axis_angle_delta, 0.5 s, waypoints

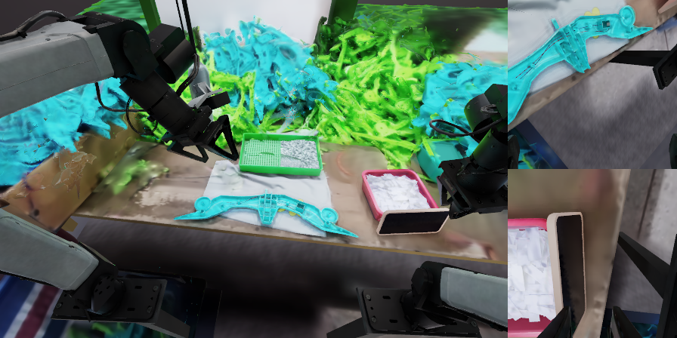R 159 -376 145, 0 -16 -99, -100 -6 1, 27. L 218 93 221, -9 -57 -82, -43 -72 54, 98. Camera -96 2 553, 64 3 -76, 4 -100 -1

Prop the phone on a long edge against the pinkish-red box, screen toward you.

right position: -0.8 0.4 0.5; rotation: 0.68 -0.64 0.35 2.4; gripper: 2.8
left position: 0.0 0.0 0.0; gripper: 9.8
